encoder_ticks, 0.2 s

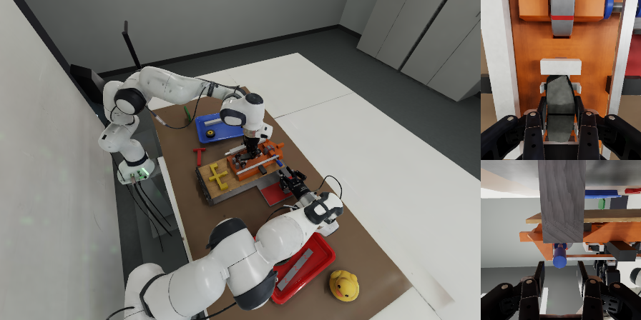R joints -9 48 15 -84 82 97 49, 687 -111 132, -3 100 1, -100 -3 1, 42. L joints -40 23 2 -85 0 111 -38, 570 31 162, 1 1 -100, 5 -100 -1, 38. Camera 245 -528 951, 26 55 -79, 90 -43 0
1944,2599,2218,1093,2985,3150,2602,42,1587,2310,2072,1076,2053,3310,1616,38

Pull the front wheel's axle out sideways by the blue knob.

1953,2603,2224,1102,2982,3158,2606,42,1587,2311,2071,1082,2053,3304,1616,6
